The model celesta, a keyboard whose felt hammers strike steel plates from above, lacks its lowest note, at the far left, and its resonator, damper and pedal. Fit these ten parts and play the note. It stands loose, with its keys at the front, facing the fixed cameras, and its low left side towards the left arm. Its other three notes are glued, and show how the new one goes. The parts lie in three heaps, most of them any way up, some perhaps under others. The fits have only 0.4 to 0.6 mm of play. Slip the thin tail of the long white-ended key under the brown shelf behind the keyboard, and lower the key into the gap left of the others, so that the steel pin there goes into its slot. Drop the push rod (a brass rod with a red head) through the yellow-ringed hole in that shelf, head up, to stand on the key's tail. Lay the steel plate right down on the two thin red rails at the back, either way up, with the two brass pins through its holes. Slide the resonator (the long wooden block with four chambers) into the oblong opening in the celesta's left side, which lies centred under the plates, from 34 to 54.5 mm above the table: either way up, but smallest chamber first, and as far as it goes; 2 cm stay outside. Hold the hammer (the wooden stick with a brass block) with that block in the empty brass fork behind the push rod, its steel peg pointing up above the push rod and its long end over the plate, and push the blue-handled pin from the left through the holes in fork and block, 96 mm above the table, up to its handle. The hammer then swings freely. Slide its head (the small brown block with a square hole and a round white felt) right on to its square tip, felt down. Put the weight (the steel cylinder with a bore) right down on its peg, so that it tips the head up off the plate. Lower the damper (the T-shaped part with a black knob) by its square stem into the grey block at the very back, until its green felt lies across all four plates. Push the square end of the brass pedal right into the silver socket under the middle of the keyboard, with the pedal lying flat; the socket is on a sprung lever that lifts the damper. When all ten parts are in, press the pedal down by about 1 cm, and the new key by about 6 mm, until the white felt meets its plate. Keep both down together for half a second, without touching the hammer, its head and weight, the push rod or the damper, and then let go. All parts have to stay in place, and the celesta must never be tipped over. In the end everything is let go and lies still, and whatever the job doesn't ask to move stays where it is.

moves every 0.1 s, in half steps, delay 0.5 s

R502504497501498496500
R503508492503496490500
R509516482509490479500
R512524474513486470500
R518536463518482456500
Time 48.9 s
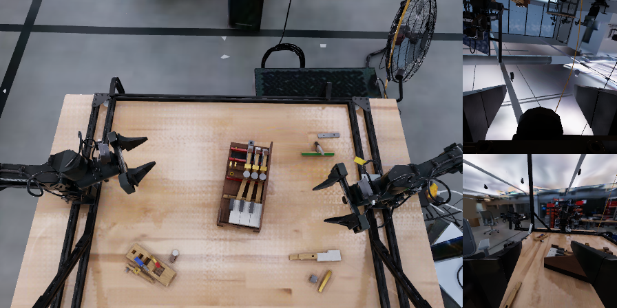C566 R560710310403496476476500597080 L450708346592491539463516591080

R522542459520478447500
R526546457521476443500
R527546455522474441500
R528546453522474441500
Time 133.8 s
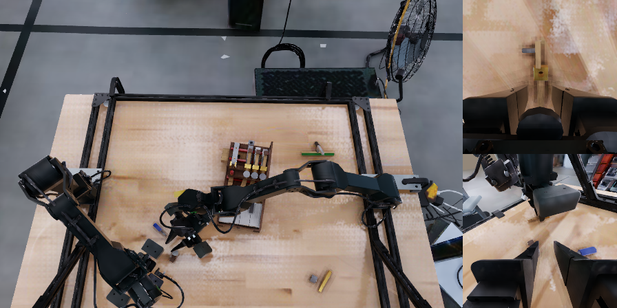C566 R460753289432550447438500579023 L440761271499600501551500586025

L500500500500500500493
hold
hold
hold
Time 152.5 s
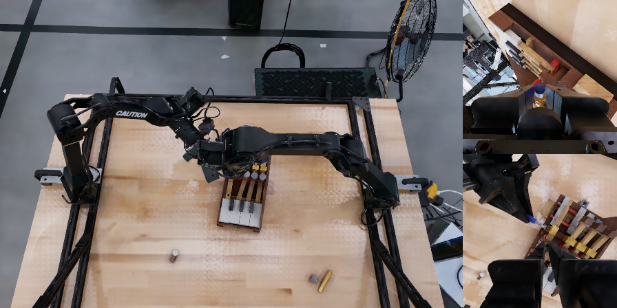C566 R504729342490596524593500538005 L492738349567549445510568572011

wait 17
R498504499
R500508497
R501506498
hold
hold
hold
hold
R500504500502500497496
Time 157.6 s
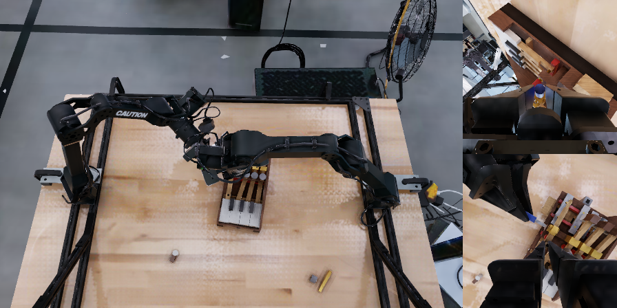C566 R504733342491596525593499538005 L492739349567549445510568572011

hold
hold
hold
hold
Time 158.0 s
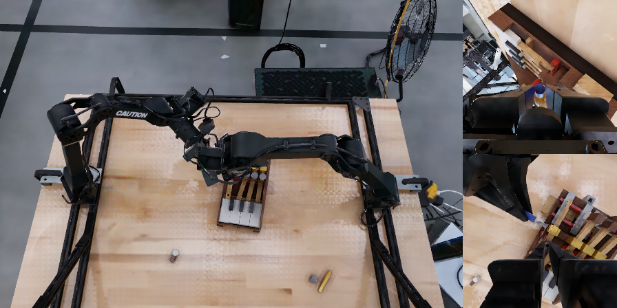C566 R504734342491596525593499538005 L492739349567549445510568572011

L503498500499498494490
R500498500 L504500498499496492490
L503500500499496494490
hold
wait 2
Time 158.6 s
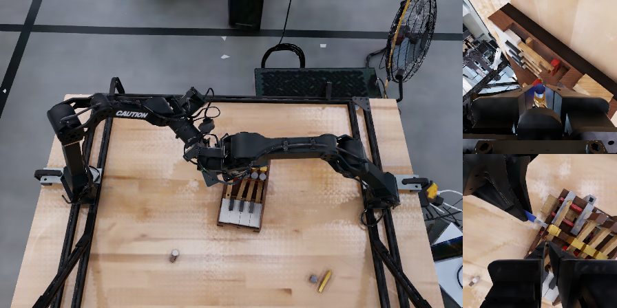C566 R504735342491596525593499538005 L493739349568549445510568573011

hold
hold
hold
L503500500
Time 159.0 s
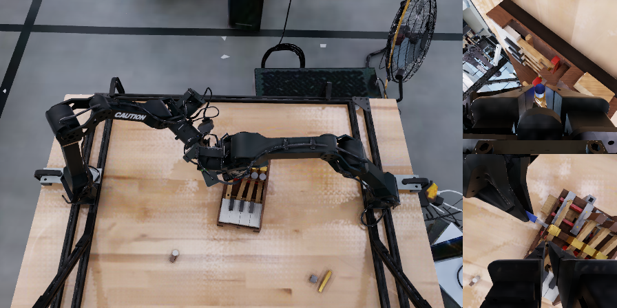C566 R504734342491596525593499537005 L493738349570547446511568573011

L506500499500502500490
L507500498
L508500499
L508500499
L507500500
L506500499
L506500499
L506498499
hold
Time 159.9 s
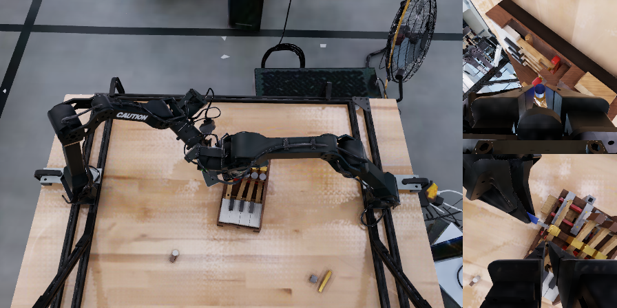C566 R504734342491596525593499537005 L494739348570547445511568573011

hold
hold
hold
hold
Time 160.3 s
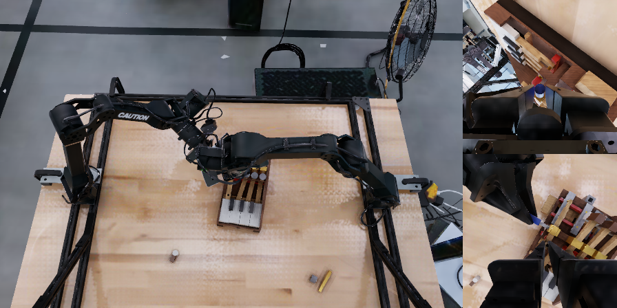C566 R504734342491596525593499537005 L495739348570547445511568573011

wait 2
L503500500
L507500500
L508500499
L507498498
L506500499
L508500499
L508500499
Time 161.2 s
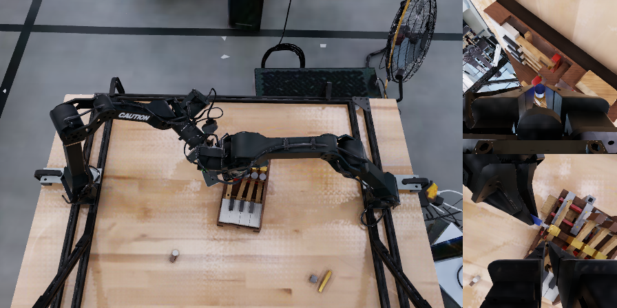C566 R504734342491596525593499537005 L496739348570547445511568573011

L507500498
hold
hold
hold
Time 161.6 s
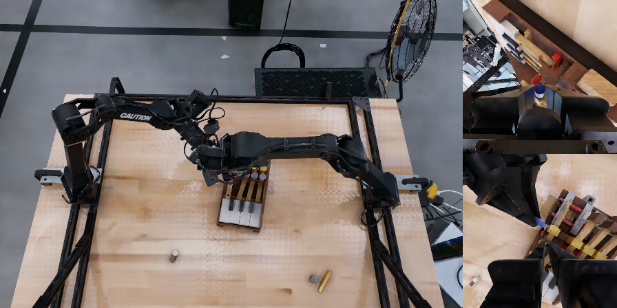C566 R504734342491596525593499537005 L497739348569547445511568572011

hold
L503500500
L507498500
L508500499
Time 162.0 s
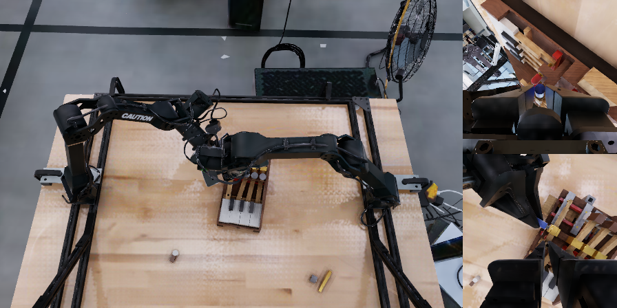C566 R504734342491596525593499537005 L498739348570547445511568572011

L510500497
L507500498
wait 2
L500500500
L498500499
L498500499
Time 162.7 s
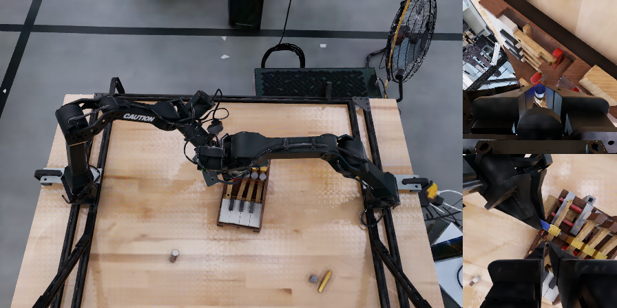C566 R504734342491596525593499537005 L500739348569547445511568572011

hold
hold
hold
hold
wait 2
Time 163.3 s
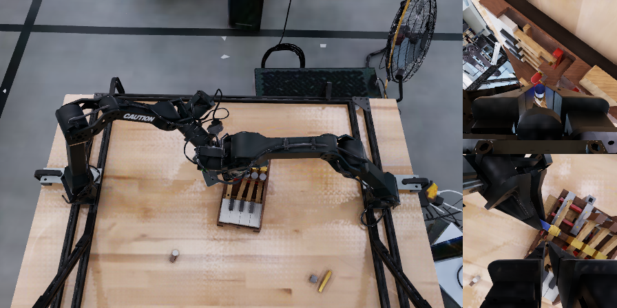C566 R504734342491596525593499537005 L500739347570547446511568572011

hold
R500500500500500500514 L500500500500500500514
R498500499500500500508 L500502500500500500508
R500500500500500500505 L500500500500500500506
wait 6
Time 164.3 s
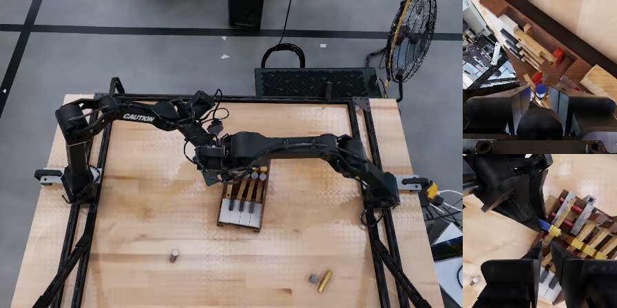C566 R504734342491596525593499537012 L500738347570547445511568572020

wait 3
R500496500500500500524 L498498503
R501492498500500500524 L495494506
R502480494500500500516 L491488516
R504472491 L487480520
R519468472494494495500 L460476513
R532468454488490493500 L436472502
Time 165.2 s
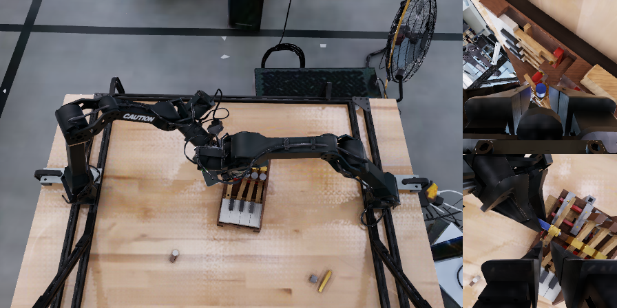C566 R504734342491596525593499537020 L500738347570547445511568572019

R553480427480482487500 L405476483
R567490412473478482500 L387478470
R571514406470476477500 L381478465
R571528406469476474500 L385478466499500502500
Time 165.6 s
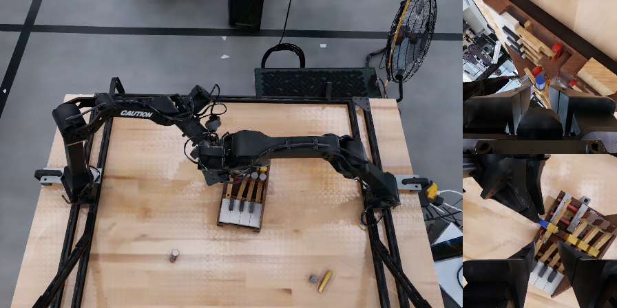C566 R505729340492597525592498538036 L496735350570547445511568573019

R572538409471476473500 L397480470
R573540407471476473500 L408484473
R572542409471476473500 L430488479
R572542409471476473500 L449490484
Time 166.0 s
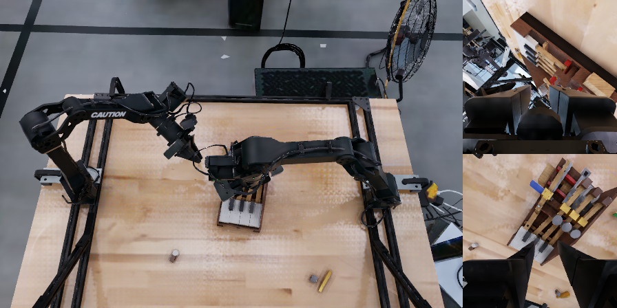C566 R518727323501600507586496551036 L475729346570546445512568572019

R571542411469476474500 L467494490
R571542411468476473500 L479496494
R571542411471476473500 L490500497
R569540412471476473500 L497502498
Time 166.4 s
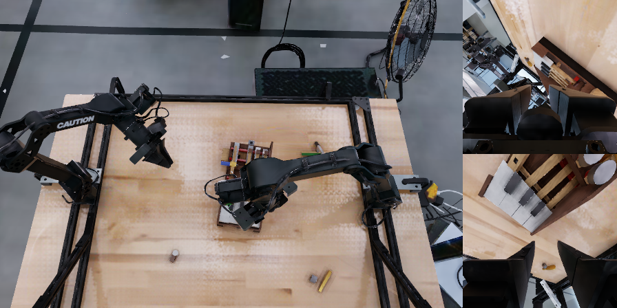C566 R533734306520597489576492565036 L457725340570546445512568572019

R561536423475480476500
R554532433477482477500
R543524447482486484500
R536520457485488486500
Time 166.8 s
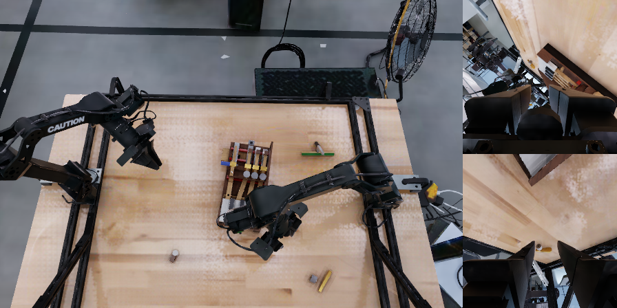C566 R547742288541588474562494578036 L453724339570546445512568572019

R522514471490492493500
R515508481494494495500
R506502492
R502502497
